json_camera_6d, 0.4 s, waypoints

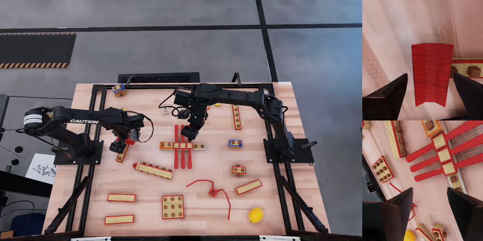R 49 69 933, -17 79 60, 39 -50 77, 43. L -268 87 1036, -5 38 92, -28 88 -38, 61. Camera 1024, 0 -42 -91
{"right": {"position": [0.049, 0.069, 0.933], "rotation": [-0.906, -0.360, 0.223, 0.389, -0.502, 0.772], "gripper": 0.043}, "left": {"position": [-0.268, 0.087, 1.036], "rotation": [0.958, 0.282, -0.062, -0.284, 0.880, -0.381], "gripper": 0.061}}

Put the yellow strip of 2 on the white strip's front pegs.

{"right": {"position": [0.051, 0.061, 0.941], "rotation": [-0.918, -0.344, 0.197, 0.353, -0.480, 0.803], "gripper": 0.044}, "left": {"position": [-0.268, 0.074, 1.014], "rotation": [0.950, 0.302, -0.075, -0.307, 0.874, -0.376], "gripper": 0.062}}
